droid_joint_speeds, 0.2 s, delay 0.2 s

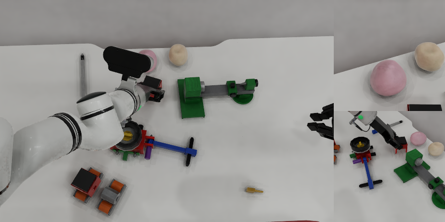R joints 16 63 -117 -72 122 58 -81, 359 -273 191, 30 59 -75, 89 -45 0, 16. L joints -62 -112 158 34 141 18 -236, 530 61 54, 60 -24 -77, -37 -93 0, 44. Camera 95 37 796, 45 -2 -90, -5 -100 0

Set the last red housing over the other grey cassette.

[0.00, 0.00, 0.00, 0.00, 0.00, 0.00, 0.00, 0.74, 0.59, 0.59, -0.42, 1.52, 0.72, 0.64, -0.42, 1.00]
